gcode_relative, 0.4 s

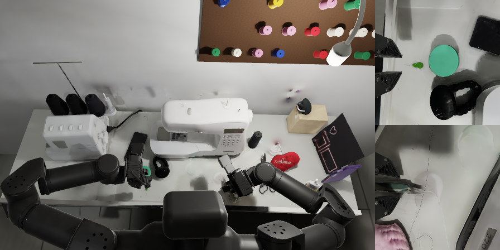R 291 -180 39, 15 8 -99, 50 -87 0, 30. L 261 206 103, 0 0 -100, 10 -99 0, 25. Camera -15 13 1243, 46 1 -89, 5 -100 1

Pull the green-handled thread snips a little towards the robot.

T1 G91 G1 X-3.5 Y0.9 Z0.1 A0.1 B1.0 C0.0 S18.6
